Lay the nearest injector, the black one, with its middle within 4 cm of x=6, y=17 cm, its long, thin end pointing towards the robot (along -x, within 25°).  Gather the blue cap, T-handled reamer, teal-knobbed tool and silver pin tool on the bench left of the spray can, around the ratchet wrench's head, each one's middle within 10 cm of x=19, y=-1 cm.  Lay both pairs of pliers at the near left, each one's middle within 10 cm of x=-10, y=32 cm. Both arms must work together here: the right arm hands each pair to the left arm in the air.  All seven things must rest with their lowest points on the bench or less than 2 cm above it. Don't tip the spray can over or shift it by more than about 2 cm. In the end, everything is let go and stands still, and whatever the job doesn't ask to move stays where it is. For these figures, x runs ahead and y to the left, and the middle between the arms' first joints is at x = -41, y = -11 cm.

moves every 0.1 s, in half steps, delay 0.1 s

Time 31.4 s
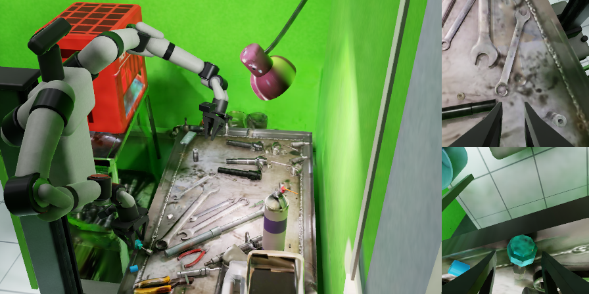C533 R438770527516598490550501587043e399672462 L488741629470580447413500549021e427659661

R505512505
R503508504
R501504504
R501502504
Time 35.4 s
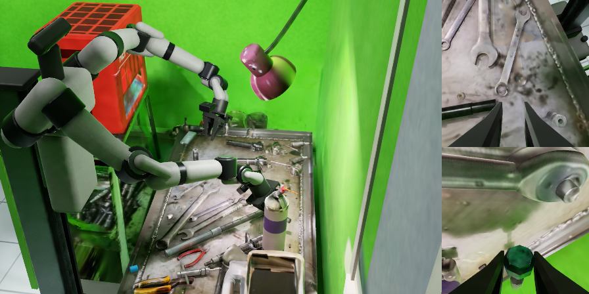C533 R545766555549587495566467568028e445689517 L488741629470580447413500549021e427659661

R500526514
R501514504
R502502502
R504498501
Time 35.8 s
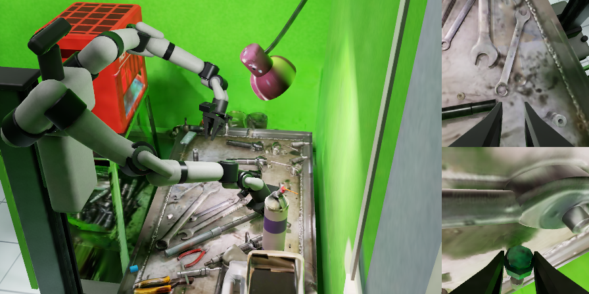C533 R544770557549587496565467568028e446689522 L488741629470580447413500549021e427659661

R504496501
R502496502
R502496502
hold
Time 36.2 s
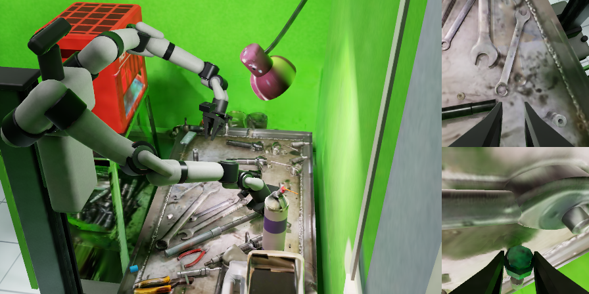C533 R545770557549587496565467568028e446689523 L488741629470580447413500549021e427659661

hold
R502500498498498498514
R502500498498498498509
R502498500498498498507
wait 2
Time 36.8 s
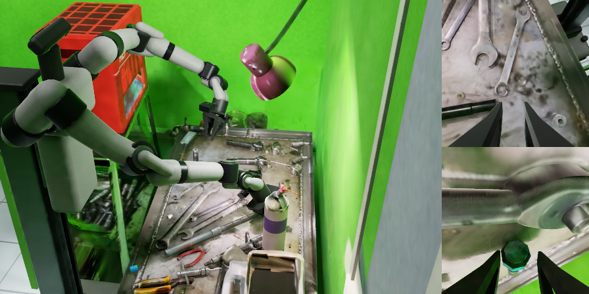C533 R545770557549587496565467568035e446689522 L488741629470580447413500549021e427659661

hold
R496474499
R488452500
R461438482495484505500
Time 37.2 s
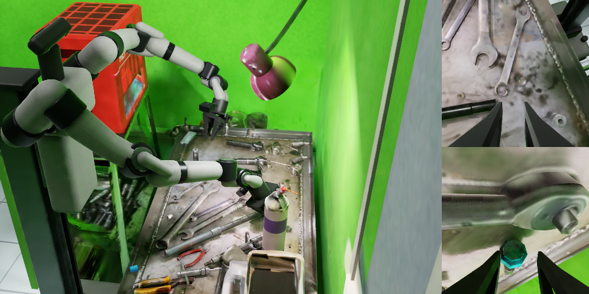C533 R543765561549587498563465569035e444688516 L488741629470580447413500549021e427659661

R438438453487470508500
R416466430485468508500
R405486422487474508500
R397506421489476508500
